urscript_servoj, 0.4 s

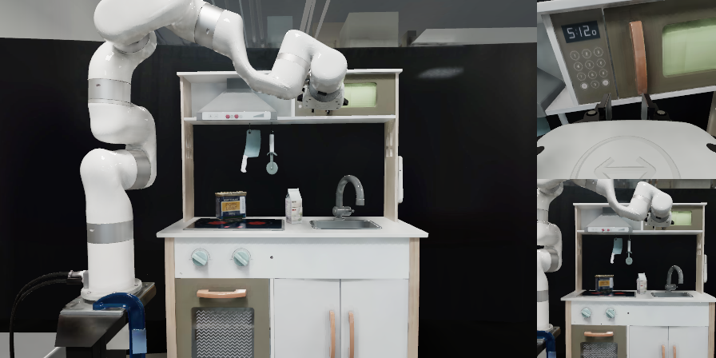R joints -26 4 26 71 83 83 -104, 503 248 613, 7 99 -14, 99 -9 -12, 37. Camera 374 -762 450, -2 100 -4, 100 2 -1
servoj([-0.4515, 0.0616, 0.4583, 1.2433, 1.4562, 1.4427, -1.8132])
rq_move(150)

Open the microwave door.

servoj([-0.5484, 0.1349, 0.5651, 1.3265, 1.5464, 1.4626, -1.9288])
rq_move(152)
